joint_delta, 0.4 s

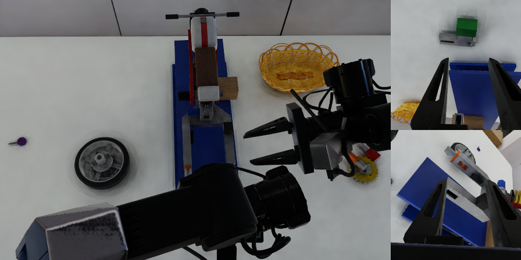R joints 17 109 -64 17 77 -102, 269 -80 161, -17 96 -22, 73 27 63, 43. L joints -70 127 -118 74 6 110, 156 -35 91, 16 -9 -98, 0 100 -9, 43. Camera 37 12 684, 45 1 -89, 2 -100 0

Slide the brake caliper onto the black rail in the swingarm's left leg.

R500500500500500500501 L475510560451535491501
